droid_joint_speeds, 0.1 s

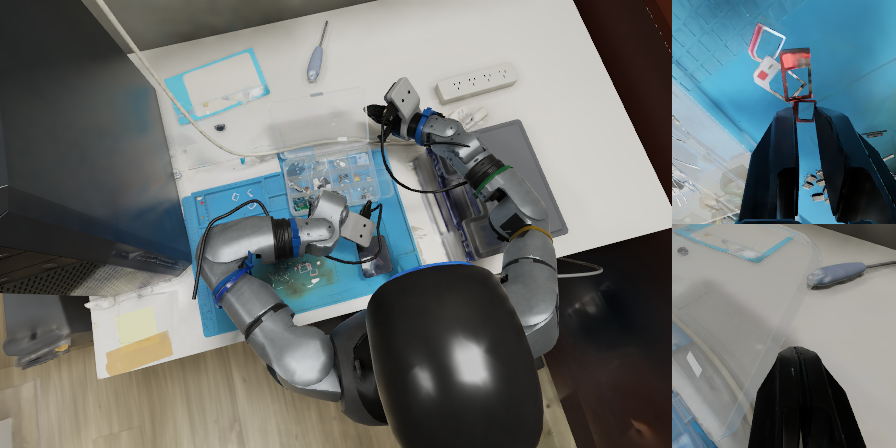R joints -58 -35 46 34 55 10 23, 433 -55 71, 66 66 -36, 70 -71 -2, 0. L joints -80 47 -89 -31 6 62 -74, 222 77 12, 3 6 -100, -86 51 0, 11. Camera 78 84 709, 21 -4 -98, -20 -98 0

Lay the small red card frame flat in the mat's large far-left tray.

[0.00, 0.00, 0.00, 0.00, 0.00, 0.00, 0.00, 1.00, -0.34, 0.15, 0.13, -0.23, -0.14, 0.07, -0.32, 1.00]
